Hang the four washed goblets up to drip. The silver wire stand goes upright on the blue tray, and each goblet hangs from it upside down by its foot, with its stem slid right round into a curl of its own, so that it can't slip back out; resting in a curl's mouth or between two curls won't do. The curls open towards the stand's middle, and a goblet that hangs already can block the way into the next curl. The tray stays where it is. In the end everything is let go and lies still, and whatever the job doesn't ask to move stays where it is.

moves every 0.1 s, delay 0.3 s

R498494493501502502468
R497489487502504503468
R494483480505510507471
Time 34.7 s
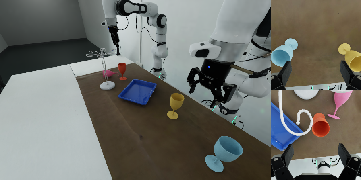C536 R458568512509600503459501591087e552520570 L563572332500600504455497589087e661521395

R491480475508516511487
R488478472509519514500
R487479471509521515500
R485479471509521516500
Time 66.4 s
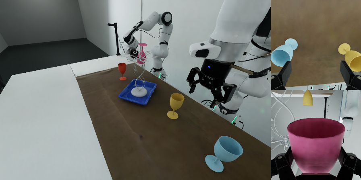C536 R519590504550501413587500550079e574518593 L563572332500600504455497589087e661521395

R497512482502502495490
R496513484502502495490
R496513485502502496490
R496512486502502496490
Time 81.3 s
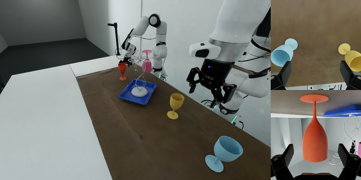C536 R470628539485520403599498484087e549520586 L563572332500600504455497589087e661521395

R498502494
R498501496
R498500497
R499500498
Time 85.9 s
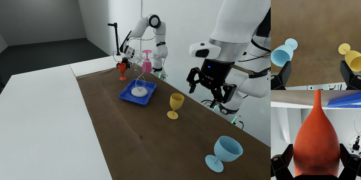C536 R465623516484508402599501484087e545521580 L563572332500600504455497589087e661521395

hold
hold
hold
hold
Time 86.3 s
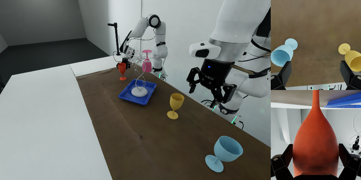C536 R466624516484509402599500484087e545521580 L563572332500600504455497589087e661521395

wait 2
R500499499500500500460
R500500499500500500460
R500500499500500500460
R500500499499500500460
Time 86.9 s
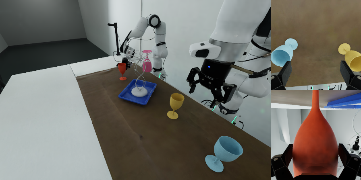C536 R466624516484509402599500484084e545521580 L563572332500600504455497589087e661521395

R500490499500500500460
R500480499500499501460
R501477499500496507490
R501476499501493514490
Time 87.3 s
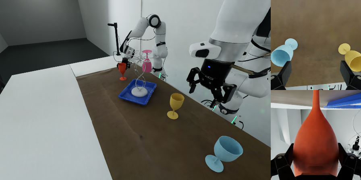C536 R466624517484509402599500484079e546521580 L563572332500600504455497589087e661521395

R500481499501491519490
R498485499501489524490
R496488498501488526490
R496490497500487526490
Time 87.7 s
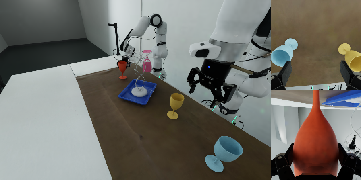C536 R467618516488509401599508489079e550520582 L563572332500600504455497589087e661521395

R496491496499487526490
R496493495498486526490
R495495494497486526490
R495497493496486526490
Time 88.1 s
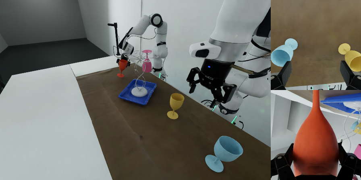C536 R468614515497510401595532501079e551519582 L563572332500600504455497589087e661521395

R494500492495486526490
R495502491495486526490
R495502490495485525490
R495502489494485525490
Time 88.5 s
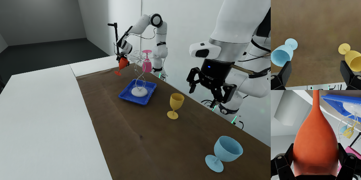C536 R469609514507508401583555510079e549520582 L563572332500600504455497589087e661521395

R495501488494485525490
R496502487493485525490
R497502487492485525490
R497502486491485524490
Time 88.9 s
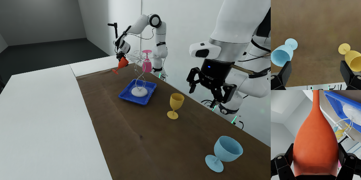C536 R470607512517508402565574517079e546521580 L563572332500600504455497589087e661521395

R498502486491485524490
R498503486490485524490
R498503485489485524490
R498503485489485523490
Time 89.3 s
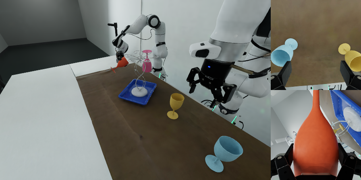C536 R471605508527507404543589518079e543522578 L563572332500600504455497589087e661521395

R499503485488485523490
R499504484488484522490
R499504484487484522490
R499504484486484522490
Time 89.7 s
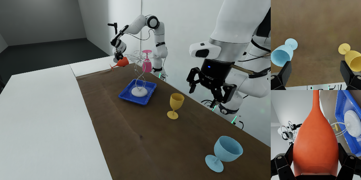C536 R472602505536507407518597514079e540523576 L563572332500600504455497589087e661521395

R499504484485485522490
R500505484485485521490
R501505484484485521490
R501505485484484520490
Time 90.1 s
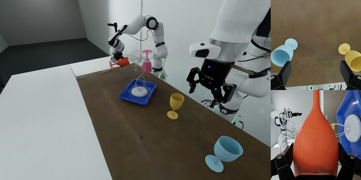C536 R473600502545506411497600505079e537524574 L563572332500600504455497589087e661521395

R501505485483484520490
R501505485482485519490
R501506485481485519490
R501506485481485518490
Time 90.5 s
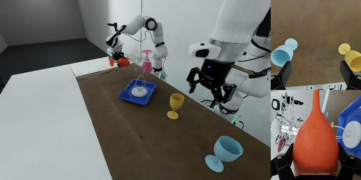C536 R475599498554505416476597491079e534526572 L563572332500600504455497589087e661521395

R501506485481485518490
R501506486480485517490
R502506486480484517490
R503507487479484516490
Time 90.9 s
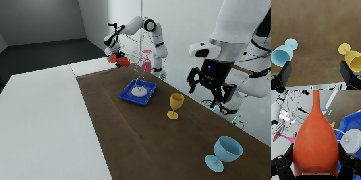C536 R477596494563504422458586471079e530529569 L563572332500600504455497589087e661521395

R503508487479485516490
R503508487478485515490
R503509488477485515490
R503508488477485514490
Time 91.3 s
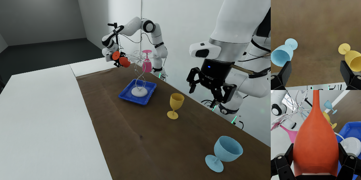C536 R478595491570504429449572454079e527531567 L563572332500600504455497589087e661521395

R503509489477485513490
R504509489476485512490
R504510490476485512490
R504510490475485511490
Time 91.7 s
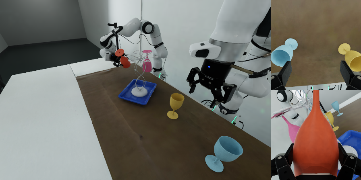C536 R481594487577503436444552436079e524533565 L563572332500600504455497589087e661521395

R502511493481488507490
R502511494483489506490
R502511495483489505490
R502511496483490505490
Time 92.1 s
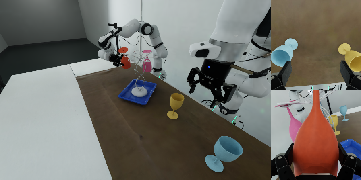C536 R483593484583503444446530421079e521536563 L563572332500600504455497589087e661521395

R503511495484490504490
R504512495485491503490
R503512496488492502490
R501512497491493500490
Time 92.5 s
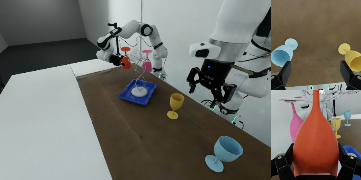C536 R485593483587502450450513414079e520538561 L563572332500600504455497589087e661521395

R500511499493494499490
R499511500495495498490
R498511500495495498490
R498512500496495498490
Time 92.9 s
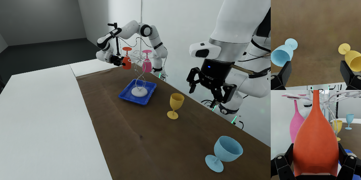C536 R486593482588502453453506412079e519539561 L563572332500600504455497589087e661521395

R498512499496496498490
R497512498498497498490
R498510499
R498506499
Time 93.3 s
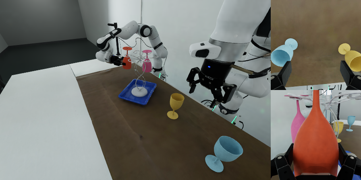C536 R486593482589501455455503411079e517541560 L563572332500600504455497589087e661521395

hold
R500497501
R501495501
R502496501
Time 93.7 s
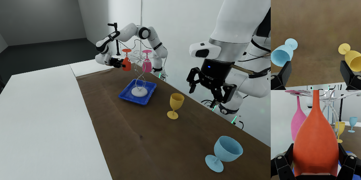C536 R485597481590498457457503410079e515544558 L563572332500600504455497589087e661521395

R502497501
R502497501
R502497501
R502498501
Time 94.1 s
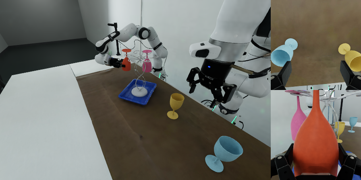C536 R485596481591499458458502409079e514544558 L563572332500600504455497589087e661521395

R503499501
R503500501
R503501500
R502501500
hold
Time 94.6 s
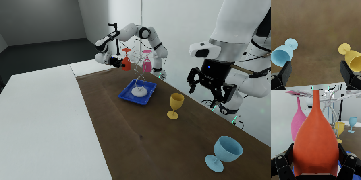C536 R485595482590499457457502410079e515544558 L563572332500600504455497589087e661521395

hold
hold
R499501498
R499501498
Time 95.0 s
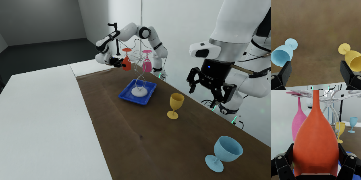C536 R486595482590498457457503410079e515543559 L563572332500600504455497589087e661521395

hold
hold
hold
hold
R508500492499500499490
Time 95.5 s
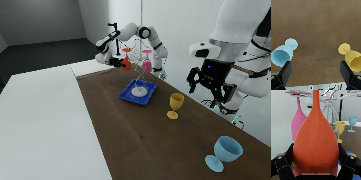C536 R486596482590499457457503410079e516543558 L563572332500600504455497589087e661521395

R515500485498500498490
R524500478498500498490
R529498473497500498490
R531496474497501498490
R531495477497502498490
R529494484497502499490
R528493489496503499490
